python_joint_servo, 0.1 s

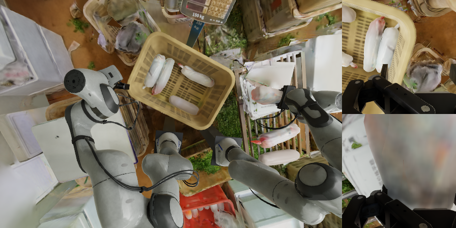R joints -8 12 -22 -142 15 149 53, 395 -459 118, -2 7 -100, 100 -10 -2, 82. L joints -4 -10 42 -134 8 126 40, 382 519 287, 0 -1 -100, 11 99 -1, 87. Camera 391 242 1051, -18 -2 -98, 9 -100 0
right.servo_j([-0.141, 0.204, -0.389, -2.478, 0.263, 2.599, 0.926])
right.gripper.move(0.082)
left.servo_j([-0.065, -0.168, 0.726, -2.346, 0.140, 2.206, 0.690])
left.gripper.move(0.087)

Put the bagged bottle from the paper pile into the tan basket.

right.servo_j([-0.085, 0.045, -0.412, -2.488, 0.120, 2.472, 1.031])
right.gripper.move(0.043)
left.gripper.move(0.088)
